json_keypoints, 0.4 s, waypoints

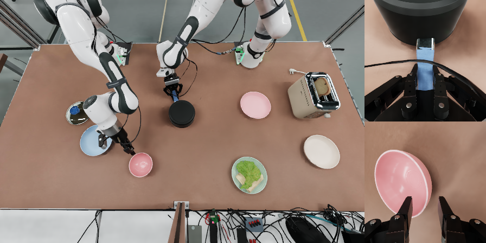R 696 -267 98, 44 26 -86, -74 -44 -51, 36. L 322 -36 15, 59 17 -79, 28 -96 0, 29. Camera 822 26 940, -33 -1 -94, 0 100 -1
{"right": {"points": [642.6, -297.7, 200.9, 716.1, -254.2, 112.1, 675.0, -278.9, 83.5]}, "left": {"points": [251.2, -56.0, 109.3, 328.8, -59.0, 14.6, 315.3, -12.0, 14.7]}}

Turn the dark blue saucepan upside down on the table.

{"right": {"points": [642.7, -297.6, 201.3, 716.1, -254.2, 112.4, 675.3, -278.7, 84.0]}, "left": {"points": [250.4, -55.7, 111.2, 323.6, -45.1, 16.2, 318.1, -25.8, 16.2]}}
